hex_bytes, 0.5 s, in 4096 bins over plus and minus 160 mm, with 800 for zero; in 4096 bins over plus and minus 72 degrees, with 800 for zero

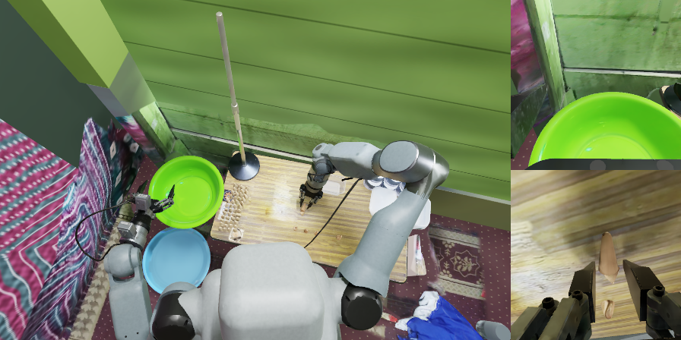R 186 1185 318, -15 93 -35, 92 0 -39, 26. L -357 976 354, 17 28 94, 98 -2 -17, 101. Camera 1210, -2 93 38, 100 2 0

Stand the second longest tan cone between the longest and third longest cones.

8037F88837FF7F97FFE2B800800800800800800000
